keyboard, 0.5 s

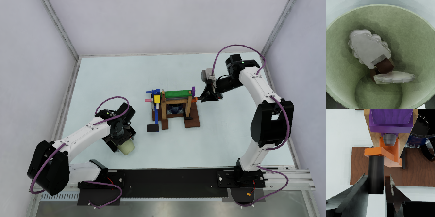R 153 783 502, -86 51 -6, -7 0 100, 13. L -206 905 342, -14 97 17, 73 -2 69, 73. Camera 961, -2 87 50, 100 3 0

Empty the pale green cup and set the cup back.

R> x13 L> a3 f8 w4 k8 l7 x24
